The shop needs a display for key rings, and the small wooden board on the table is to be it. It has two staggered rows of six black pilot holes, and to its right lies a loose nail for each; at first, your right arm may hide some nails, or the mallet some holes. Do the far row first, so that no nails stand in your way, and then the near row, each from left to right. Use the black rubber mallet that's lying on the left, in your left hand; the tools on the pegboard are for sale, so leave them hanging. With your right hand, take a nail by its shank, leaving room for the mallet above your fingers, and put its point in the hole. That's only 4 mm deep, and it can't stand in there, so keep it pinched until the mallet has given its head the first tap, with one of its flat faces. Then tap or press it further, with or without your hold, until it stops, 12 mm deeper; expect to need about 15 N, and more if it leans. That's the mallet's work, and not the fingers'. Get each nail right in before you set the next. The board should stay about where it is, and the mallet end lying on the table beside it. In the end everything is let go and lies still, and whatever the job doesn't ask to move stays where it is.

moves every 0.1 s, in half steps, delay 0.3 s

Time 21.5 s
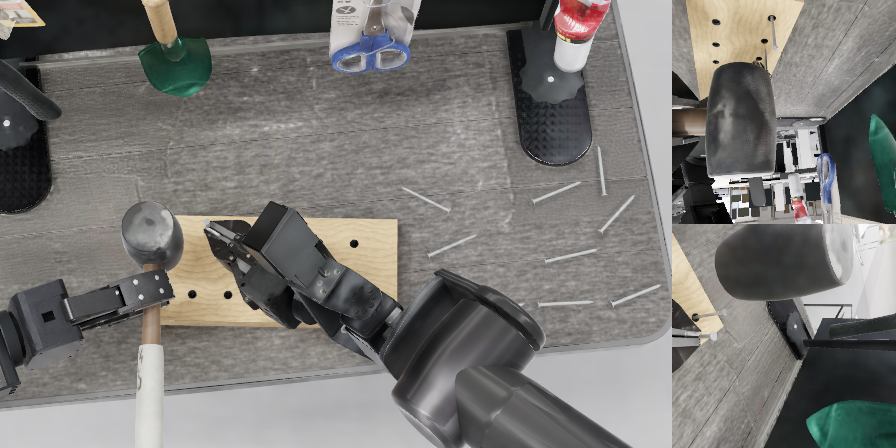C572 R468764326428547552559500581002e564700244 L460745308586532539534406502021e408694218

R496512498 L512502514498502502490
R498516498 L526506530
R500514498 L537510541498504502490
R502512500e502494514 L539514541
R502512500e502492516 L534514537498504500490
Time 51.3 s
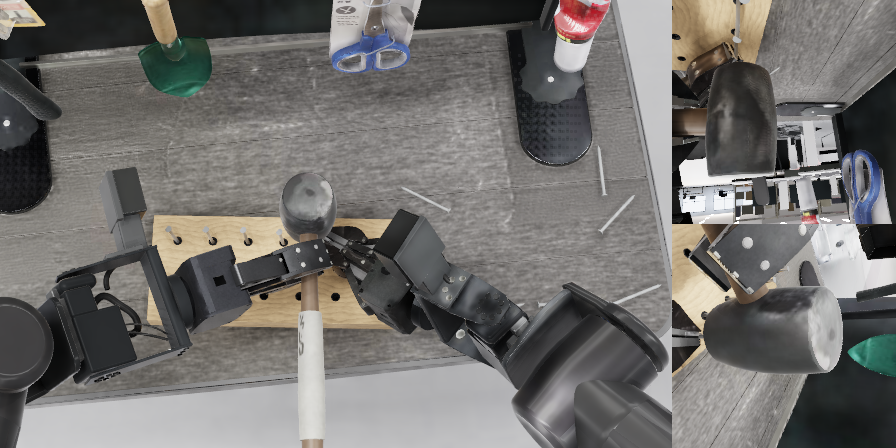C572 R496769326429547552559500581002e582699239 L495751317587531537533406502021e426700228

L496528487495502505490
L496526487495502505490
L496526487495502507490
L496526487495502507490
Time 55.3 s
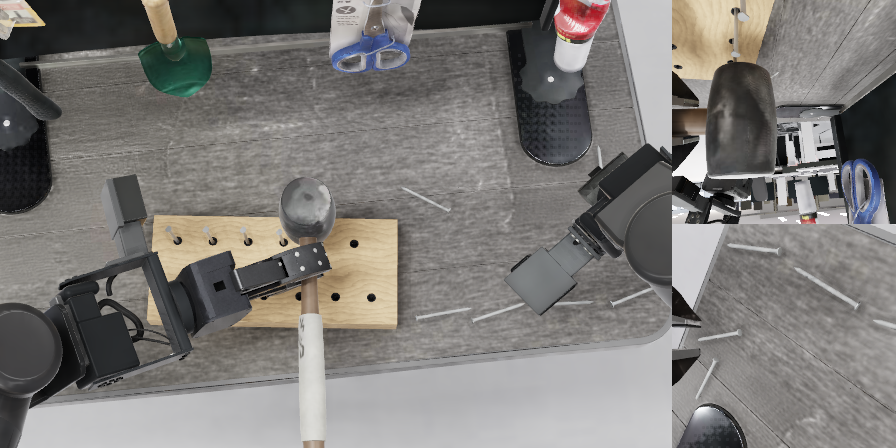C572 R572770335527591531432496573018e603670264 L495753317588529538531405500021e424698229

R501496508 L491546475491502511490
R503498506 L491546475491502511490
R501498506 L491546475491502511490
R501498506 L491546475493502511490
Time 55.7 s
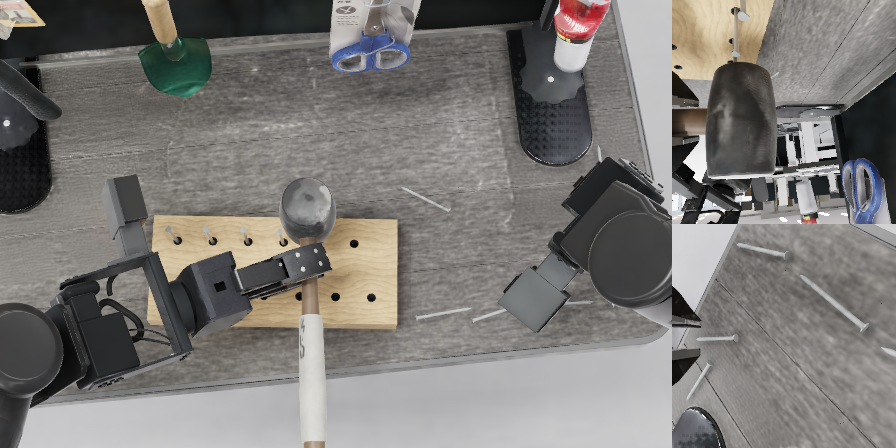C572 R572771336533589533428501569018e599671266 L495754317588529538532405500021e424698229

R499498504 L491546475493502511490
L491546475493502511490
L491546473491504511490
L491546473491504511490
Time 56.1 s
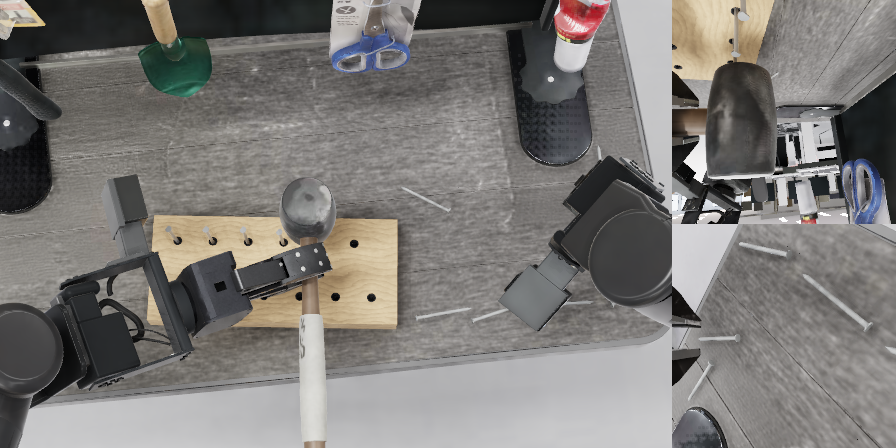C572 R572771336533588533428501569018e599671266 L495754317588529538532405500021e424698229

L491546475493502511490
L491546473493502511490
L491546473493502511490
L491546473493502511490
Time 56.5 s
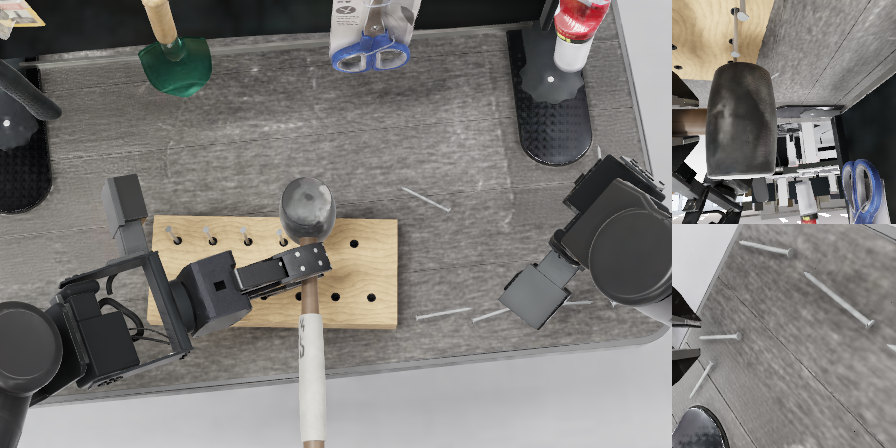C572 R572771337533588533428500569018e599671266 L495754317588529538532405500022e424698229

L491546473491504511490
L491546473491504511490
L491546473493502511490
L491546473493502511490
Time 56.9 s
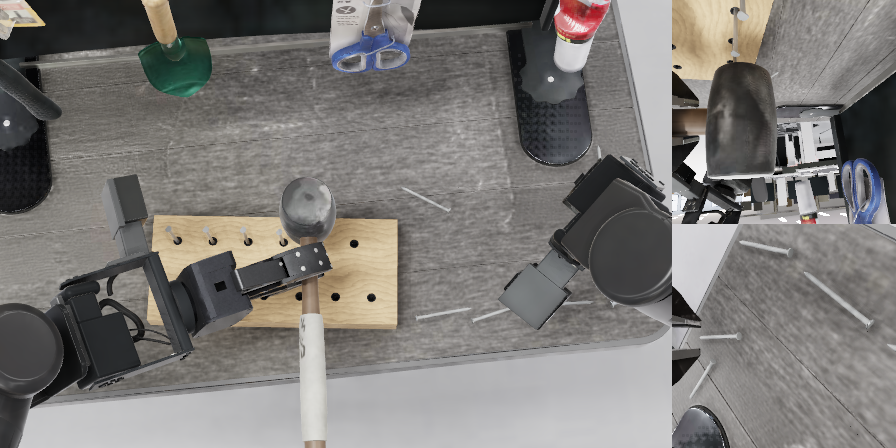C572 R572771337533588533428500569018e599671266 L495753317588529538532405500022e424699229

L491546473493502511490
L491546473491504511490
L491546473491504511490
R500514500 L494530481491504511490
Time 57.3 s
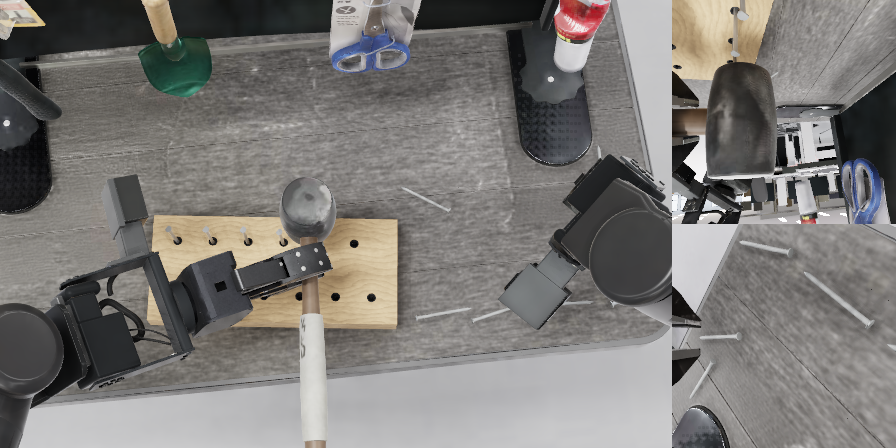C572 R572771337533588533428500569018e599671266 L495754317588529538532405500022e424698229

R500528500 L499514490493502511490
R499534496 L502500496493502509490
R497532494 L504486502495502505490
R497524492 L504478502
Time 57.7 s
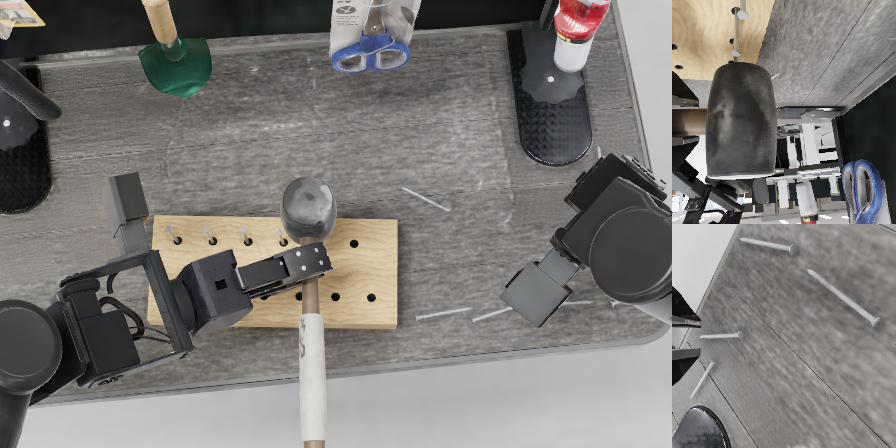C572 R573772338533588534428500570018e598671266 L495753317587532537534406502022e424698230

R497520490 L504472502
R497514492 L502480500
R499508494 L500496498
R499504496
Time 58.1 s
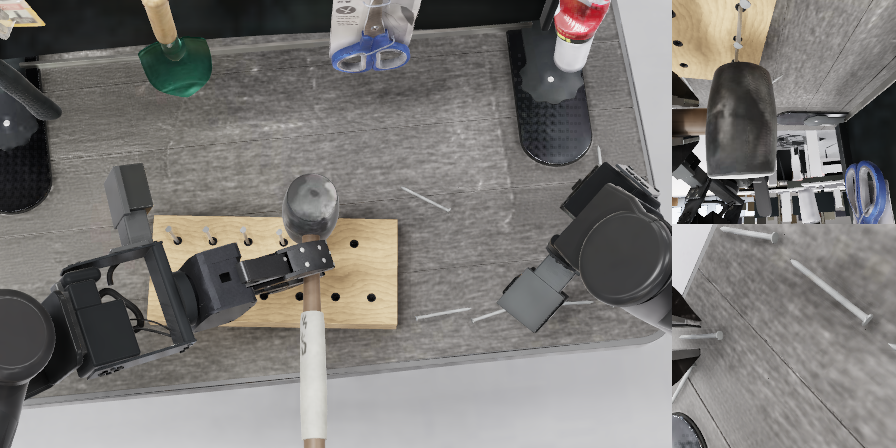C572 R573777337533588534428500569018e596674266 L496750317587536535537407504021e424698230

R499502496
R499502496
R499502496
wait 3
R498502500500498500481 L500496498
R498502500500498500481 L500490498
R500502498500498500490 L499486490
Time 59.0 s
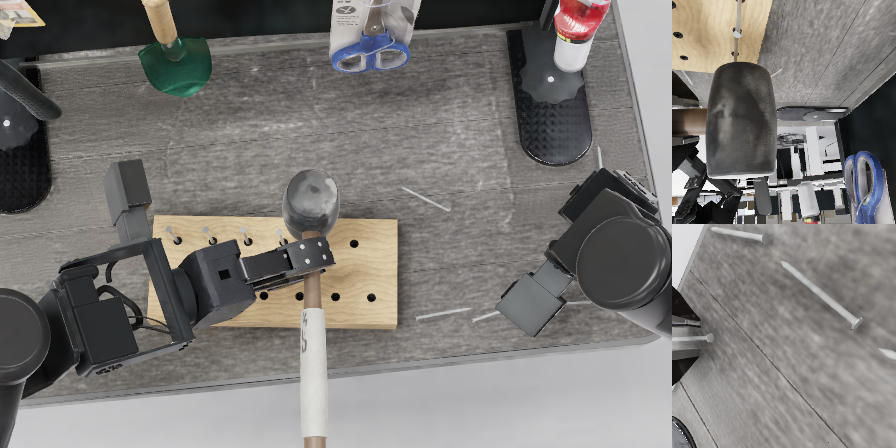C572 R572778336533588534428500569018e596674266 L496749317587536535537407504021e424698229

L498486484
R498488498498508514500 L499488476
R496474498496518528500 L500488472
R486458498499528540499 L500492470
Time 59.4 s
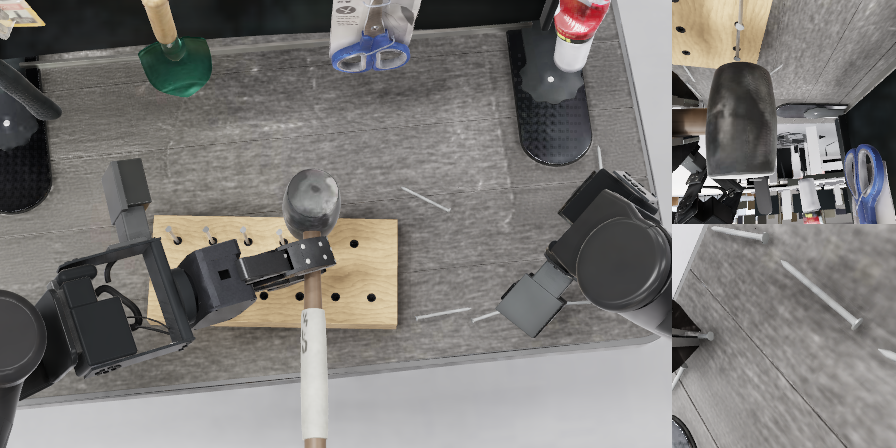C572 R572778336532588534427500569002e597673265 L496747315587536535537407504021e423699227

R474448499498534548499 L498494469
R449448491497536554499 L499494476
R435450492497540556499 L499494480
R411458485496540560499 L500496486
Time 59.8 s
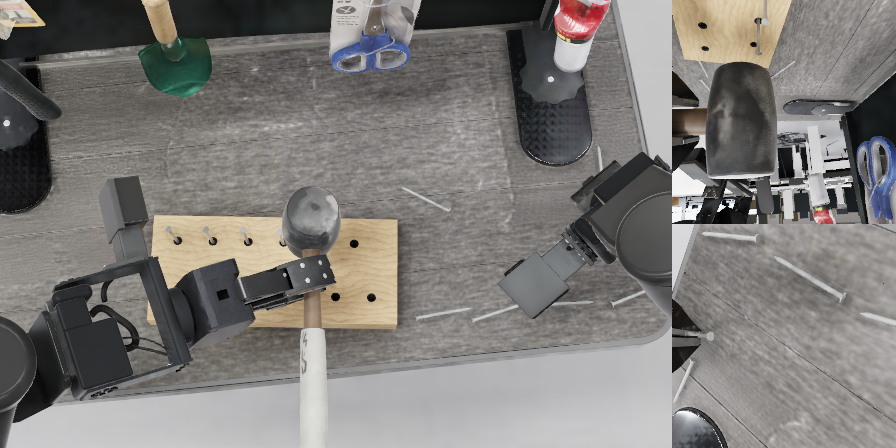C572 R568772334513596527443485581002e603671262 L496745310587536535537407503021e421700222

R401464483496540560499 L499500492
R390474478495538558499
R384480475495538558499
R378488476494538560499
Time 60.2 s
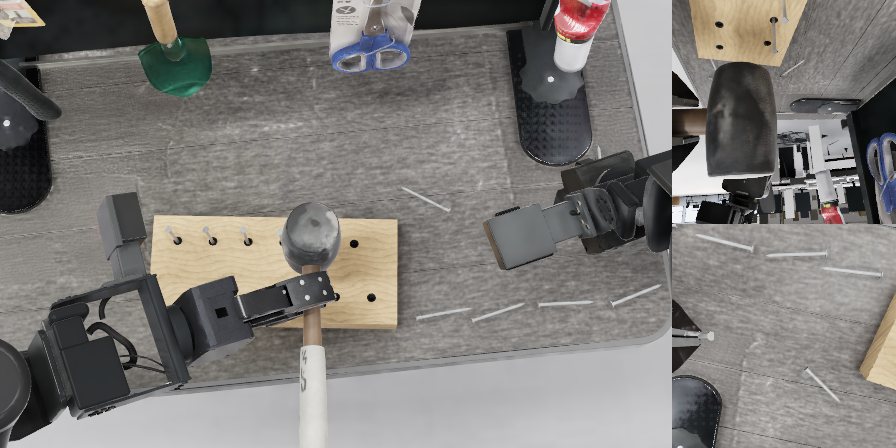C572 R551763332479594525479470593002e608672257 L496744307587536535537407504021e420701218

R382496477494540560499e468568450
R388506478492540560499e459574442
R390514474492540562499
R414522481493538556499
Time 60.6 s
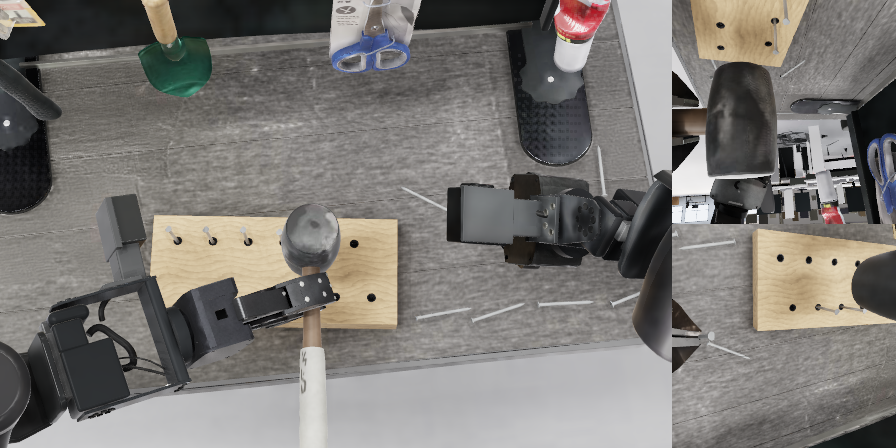C572 R527759329450580533518472594002e605681249 L496744307587536535537407504021e420701218

R429528485491534551499
R455528492492528543499
R468526496493524535499
R488516500496514518499
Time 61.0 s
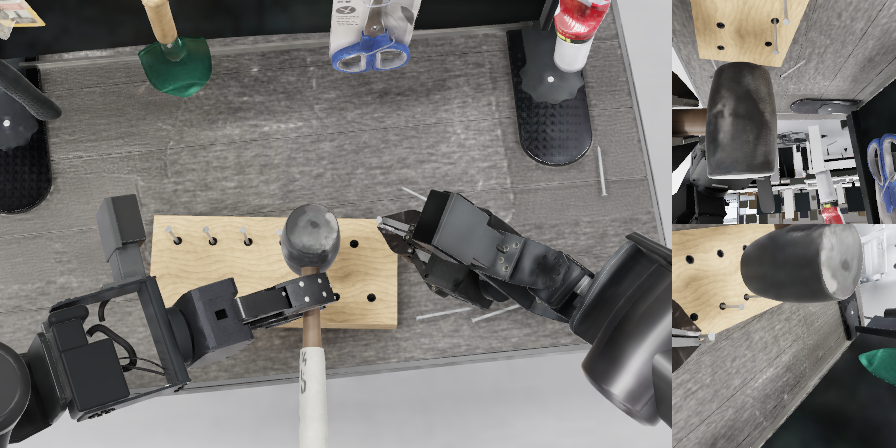C572 R508761326431556546550490586002e596693240 L496744307587536535537407504021e420701218

R496508499498504504499
R501498506
R501498506
R501498506
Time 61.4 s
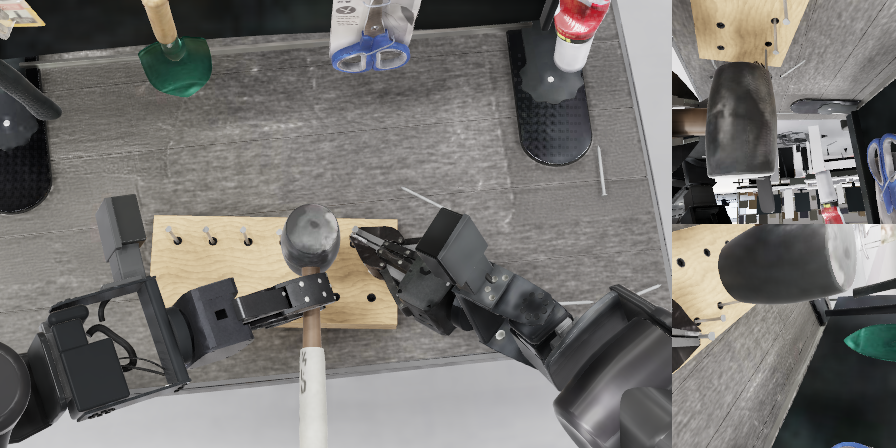C572 R504764325428547551559501581002e589698235 L496744307587536535537407504021e420701218

R501498506
R501496504
hold
hold
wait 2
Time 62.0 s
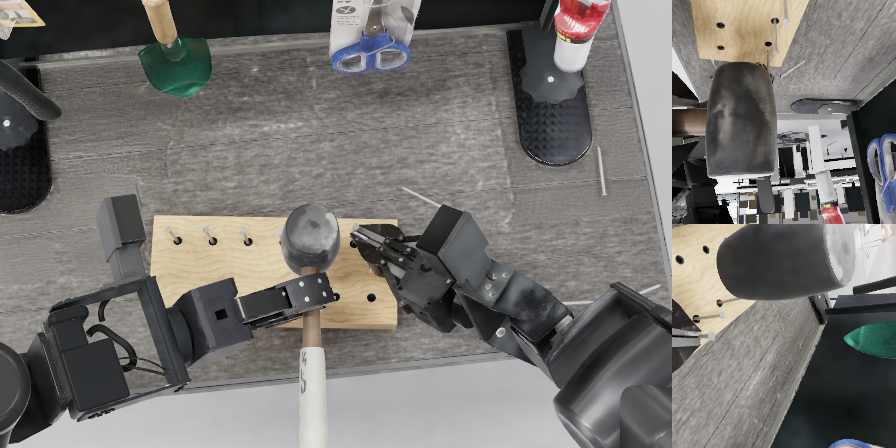C572 R504764325428547551559500581002e589698235 L496744307587536535537407504021e420701218

R500504500 L505500507
R498506500502502502499 L512502514
R498510500 L528506532
R498514498 L541510544
R500514498 L543512544
R498512498 L537514539
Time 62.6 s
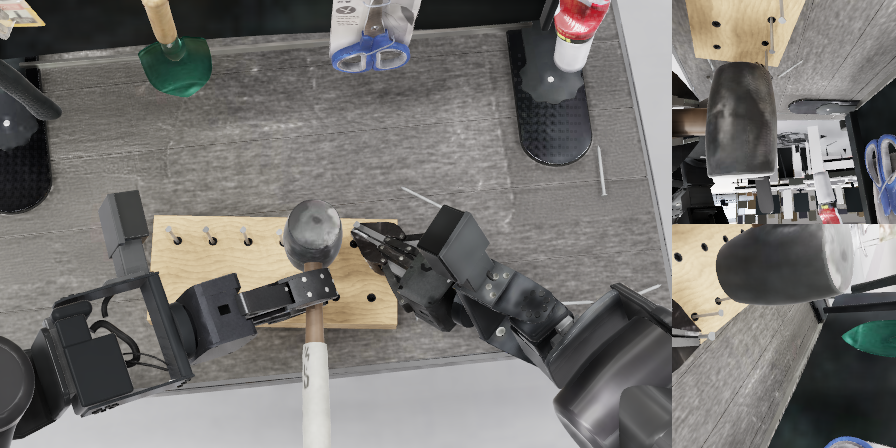C572 R504765326429546553559500580002e589699235 L497745310586536535537407504021e422701221

R498508500 L520524519
R496506498 L506528501
R496506498 L495534489
R498506498 L496536485
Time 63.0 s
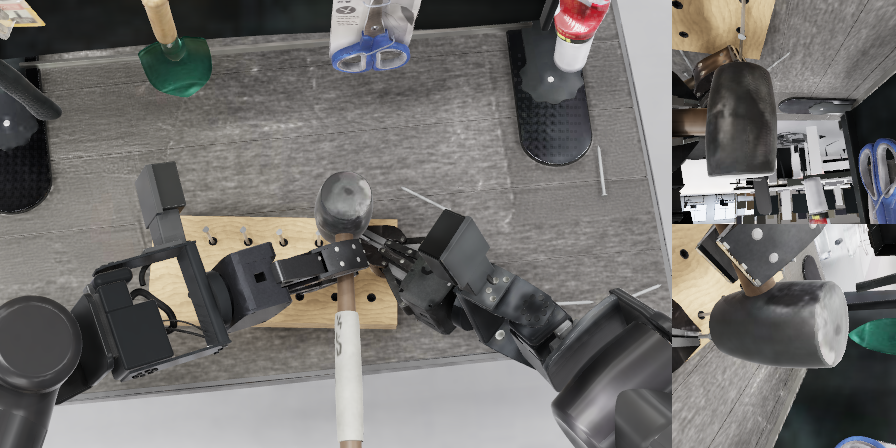C572 R505767326429546553560500580002e587699235 L504748317587535536536407503021e427700228

R498506500 L496536485e489496505
R498508498 L496536485495502505490e489494505
R496506498 L494534483495504507490
R496502498 L494530485495502507490
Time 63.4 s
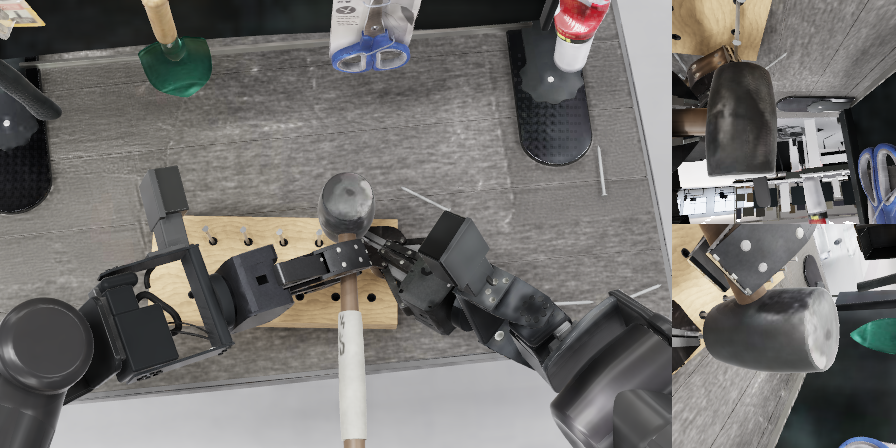C572 R505768326429546553560500580002e587699235 L504750317587532537533406502021e428700229

L494528485495502507490
L496528485495502507490
L496528485495502507490
L496526485497502508490
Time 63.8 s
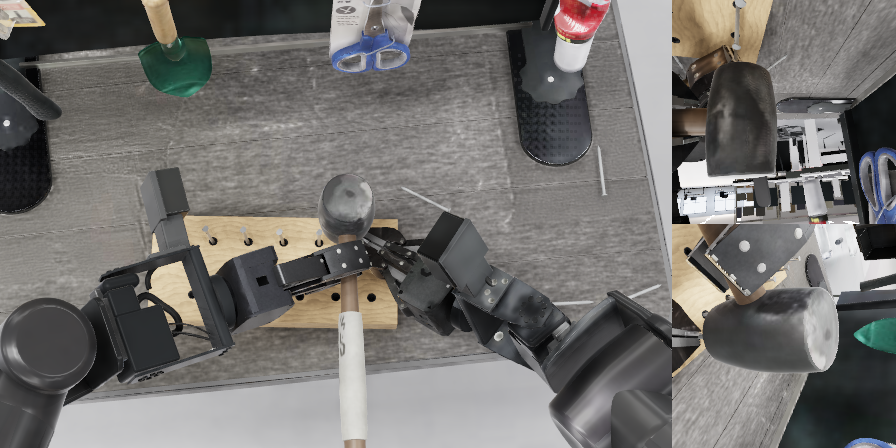C572 R505769326429546553560500580002e586699235 L504751317587532536534406502021e427699230

L496526485497502508490
L494526485495502505490
L494526485495502505490
R501500496500498500518 L492534483495502505490
R502500496500498500518 L490542481495502505490
R515494494505490491514 L490542481495502507490
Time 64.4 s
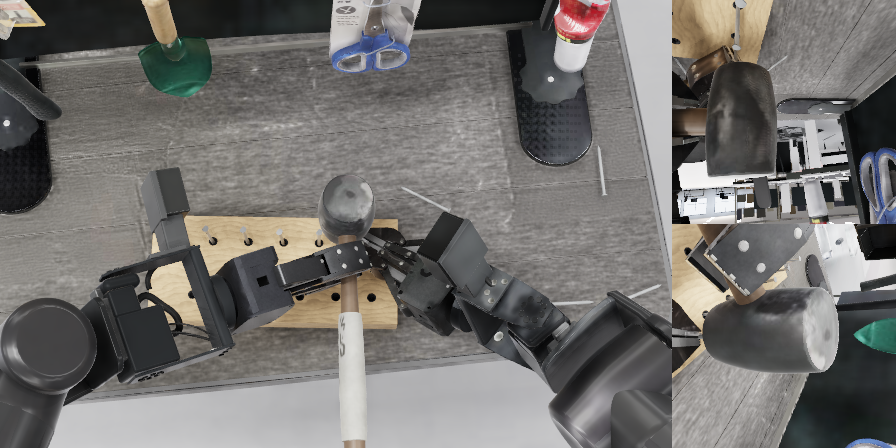C572 R505769326429546553560500580002e587699235 L504751317587532536534406502021e427699230

R529492494511482479500 L492536483495502507490
R545488498516474472500 L494532483497502508490
R550484500518470468500 L494532483495502507490
R567484509521464462500 L494532483495502507490
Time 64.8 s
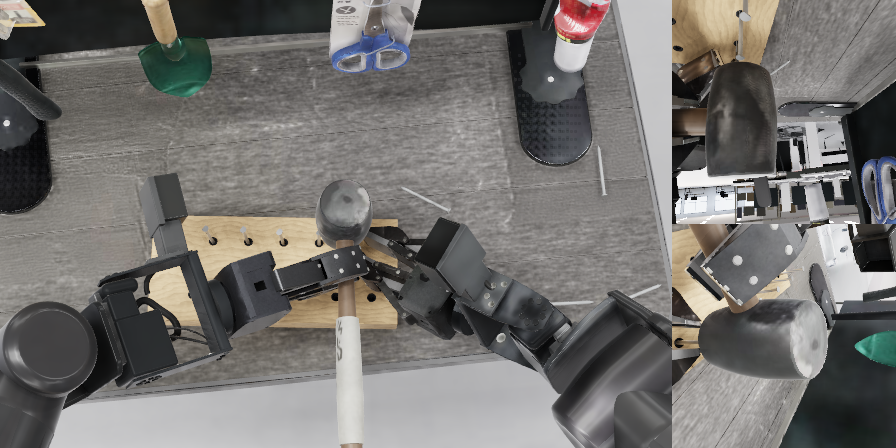C572 R506768324428549549553494585018e590697236 L503753316588532536533406502021e427699230

R577482516523460459500 L494534483495502507490
R587484527526460455500 L494534483495502507490
R588484533526458455500 L494536483495502507490
R592486540524456455500 L494536483495502507490
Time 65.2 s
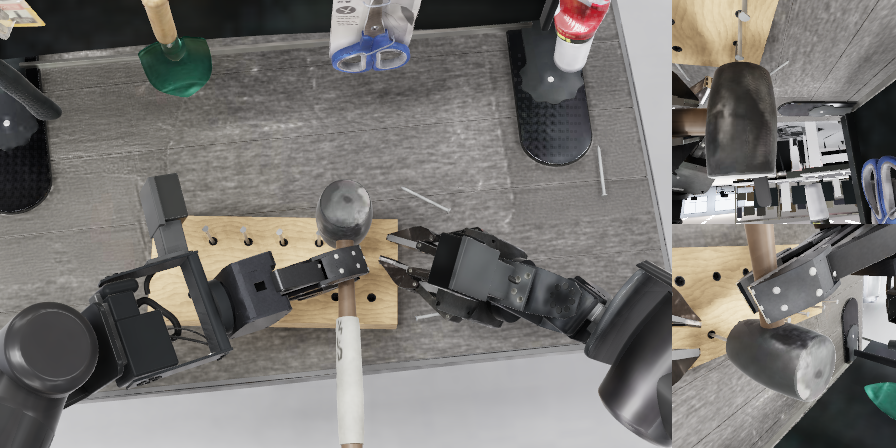C572 R517766323430561537524472593018e599690241 L503753316588531536533406502021e427699230

R595488546526458455500 L494538483495502509490e490496501
R596490553526460455500 L492538481495502509490e490496503
R594492550526458457500 L491540479495502509490
R590492554526458457500 L489544478495502509490
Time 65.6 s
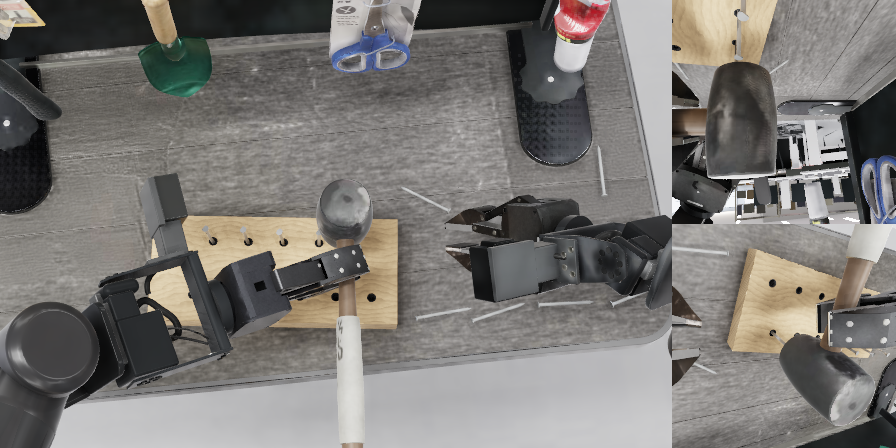C572 R533764328442576528482454587018e606681249 L504753317588530537532405501021e427699230

R590496556526460455500 L489546476493502509490
R580496555526458457500 L487548476493502509490
R576498552526458457500 L487550474493502511490
R564500551526458457500 L487552474493502511490
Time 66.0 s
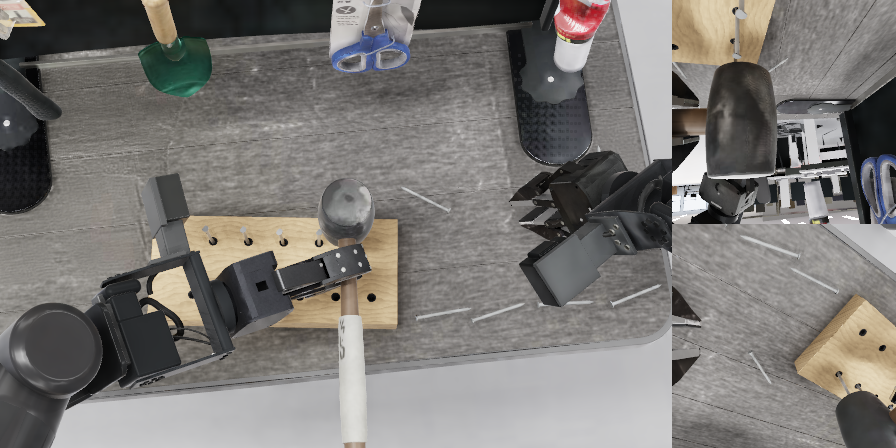C572 R550765336459587526442453566018e607674256 L504753317588530537532405501021e426698231

R555504545524458457500 L487554472493502511490
R542506538523458459500 L487554472492502513490
R534508533523458461500 L487554472492502513490
R522512521521462464500 L487554472492502513490
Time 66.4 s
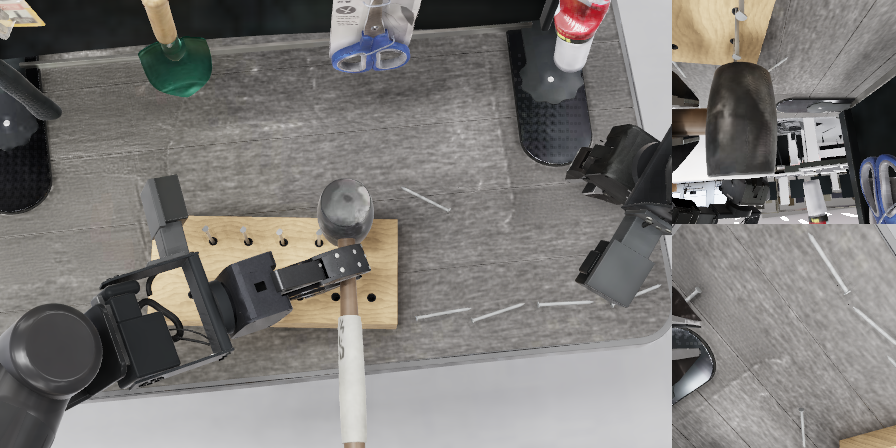C572 R564767344479592532412468535018e605670263 L504754317588528537531405500021e426698231

R510512513518468468500 L487552472492502513490
R501510506515474476500 L487552472492502513490
R498510504513478479500 L487552472492502513490e492498499
R498504502507488489500 L487552472492502513490e492498499
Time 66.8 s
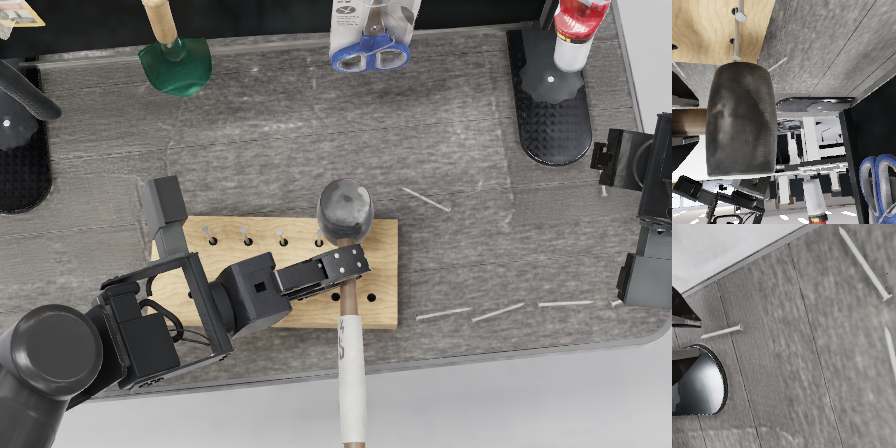C572 R569769349494590542401491506018e602668266 L504754317588528537531405500021e426698231

L485552472492504515490
R501498504 L485552474492504513490
R503498504 L485552474492504513490
R503498504 L485552474492502513490
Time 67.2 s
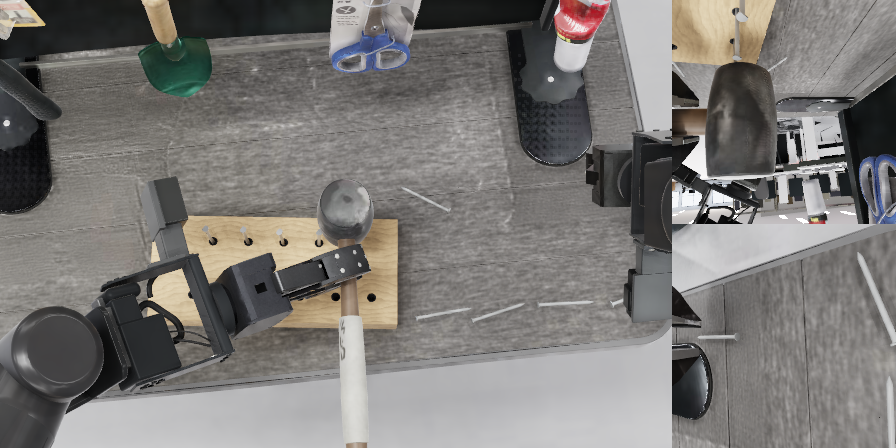C572 R568771348498588547400500495018e602668266 L504754317588528538531405500022e425698231

R502498502 L487552474492502513490
L485552474492502513490
L485552474492502513490
L485552474492502513490
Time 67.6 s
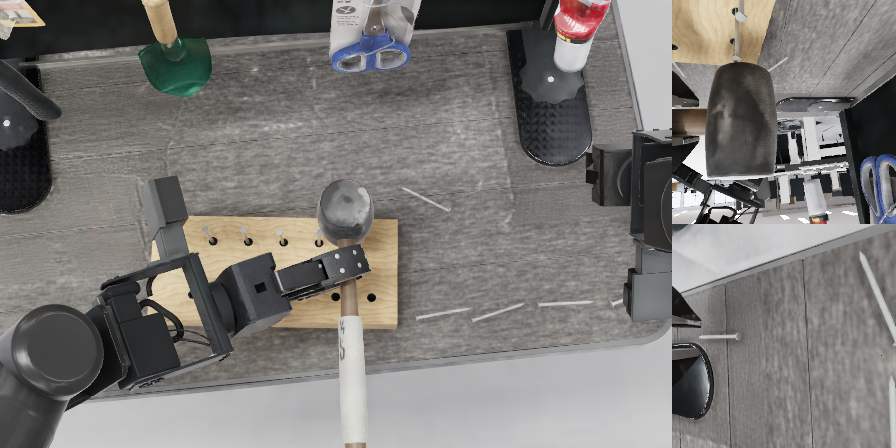C572 R569771349498588547400500496018e601669266 L504754317588528537531405500022e425698232

L485552474492502513490
R500514500 L490534483492502513490
R500528498 L495516491492502513490
R501534494 L499500496493502511490
R499532494 L500488502495502507490
R499524494 L500480502
R497520492 L500474502
R499514494 L500480502
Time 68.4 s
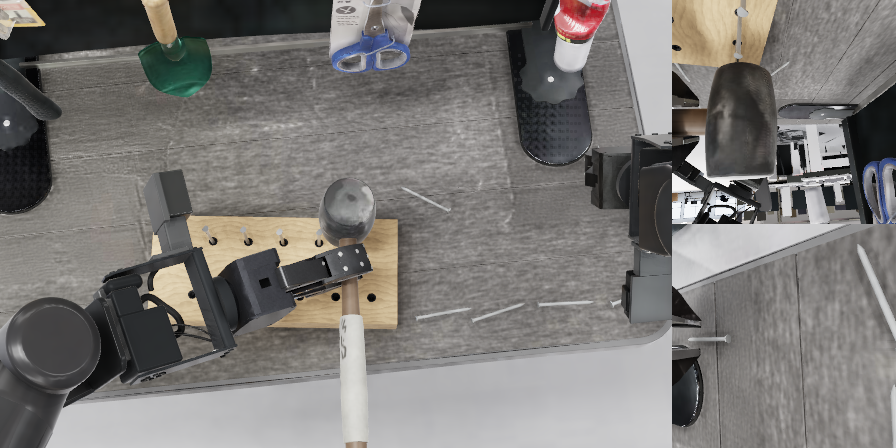C572 R569775349498588548400500496018e599670266 L504753316587535535536407504021e425698232

R499508496 L500494498
R499504496
R499502496
R499502496
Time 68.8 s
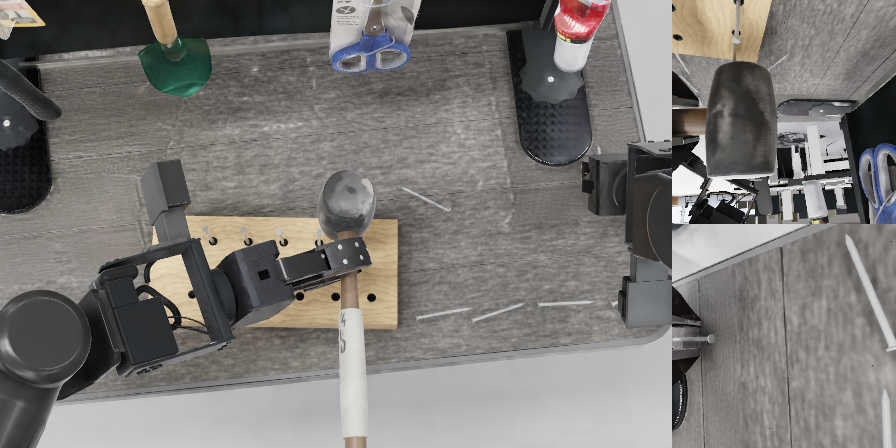C572 R569778349498588547400500496018e598672266 L504750317587536535537407503021e424697231

R500502498
hold
hold
hold
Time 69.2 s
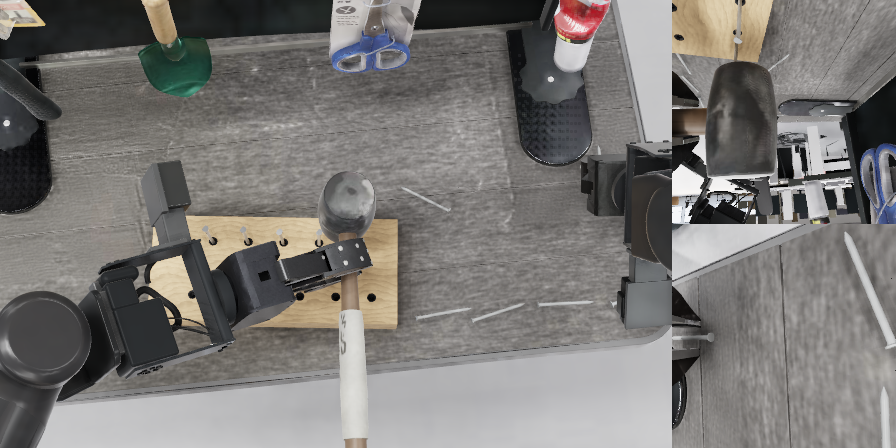C572 R569778349498588547400500496018e598672266 L504750317587535535537407504021e423697231

hold
R500502498498500500481 L498496500
R500504498498500500481 L496492499
R498502498500500500489 L488488498
R498502498 L482486496
R499494496495508509500 L469486492
R499484496490518517500 L459488489
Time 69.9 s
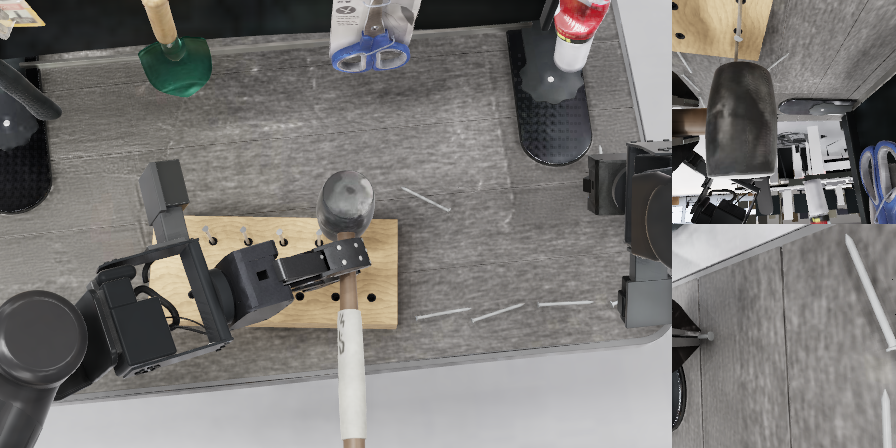C572 R569778349498588547400500496002e598672266 L503748316587535535537407503021e422697230

R495472495487526523499 L445492487
R489464495487528527499 L437492486
R470458484486532532499 L430492483
R459454475483538536499 L428494481
